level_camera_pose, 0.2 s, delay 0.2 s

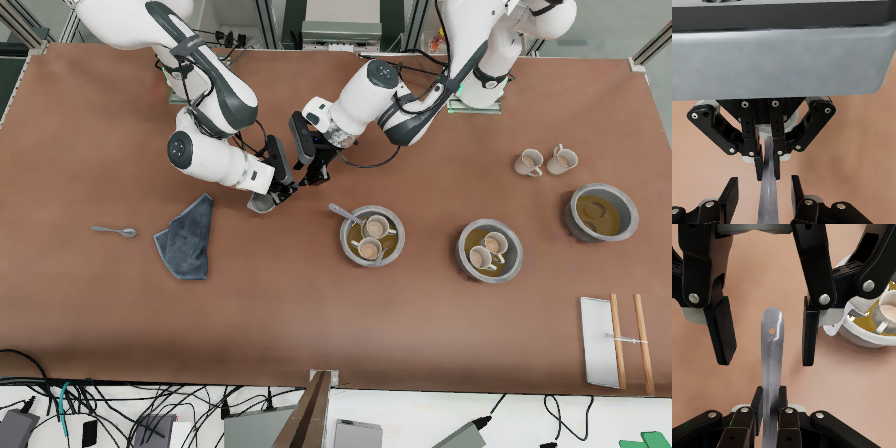R -122 851 400, 50 85 18, 32 2 -95, 16. L -91 798 410, -54 82 -18, -30 2 95, 48. Camera 1037, 0 95 32, 100 0 0
R469713350550585518532502405016 L477700353446582482470502595048

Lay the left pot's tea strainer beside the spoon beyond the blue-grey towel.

R464712348549585516529501404000 L486696354449585484470500595048
